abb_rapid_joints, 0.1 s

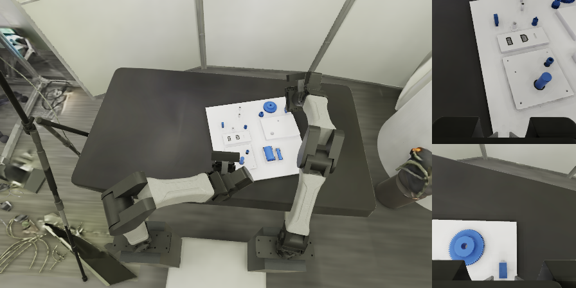R joints -9 135 113 -31 -15 -18, 567 -310 53, 62 16 -77, 24 -97 -1, 28. L joints -63 97 57 -25 -39 -52, 228 -29 52, 71 -2 -71, -3 -100 0, 15. Camera -95 -15 934, 47 2 -88, 5 -100 0
T_ROB_R: MoveAbsJ [-9.2,134.8,112.9,-30.6,-15.1,-18.0], vmax, fine, tool0;
T_ROB_R: g_MoveTo 28.2;
T_ROB_L: MoveAbsJ [-63.0,96.9,56.9,-24.6,-38.5,-52.2], vmax, fine, tool0;
T_ROB_L: g_MoveTo 15.0;

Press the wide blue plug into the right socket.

T_ROB_R: MoveAbsJ [-8.6,137.3,115.4,-30.9,-15.0,-17.9], vmax, fine, tool0;
T_ROB_R: g_MoveTo 28.1;
T_ROB_L: g_MoveTo 14.5;
